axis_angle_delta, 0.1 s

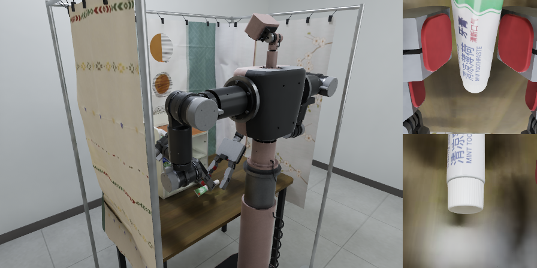R 302 6 67, -3 66 -75, 100 5 1, 106. L 298 46 59, 1 -56 -83, 100 1 0, 25. Camera -596 848 805, 72 -60 -34, -64 -77 0

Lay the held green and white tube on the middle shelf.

right position: 0.0 0.0 -0.3; rotation: 0.11 0.93 -0.34 0.3; gripper: 10.6
left position: -0.2 0.0 0.0; rotation: -0.19 -0.59 -0.78 0.3; gripper: 2.5
